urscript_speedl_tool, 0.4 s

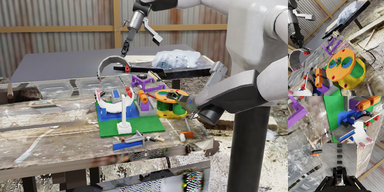R -96 352 1390, -36 76 -54, 4 -57 -82, 11. L 117 432 1067, -29 33 90, 77 64 2, 60. Camera 531, 0 36 93, 100 0 0

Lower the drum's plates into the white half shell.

speedl(in_tool([0.000, 0.001, 0.001, 0.00, 0.00, 0.00]), a=5) # right
rq_move(255) # right
speedl(in_tool([0.019, 0.062, 0.051, -0.08, -0.05, -0.71]), a=5) # left
rq_move(14) # left
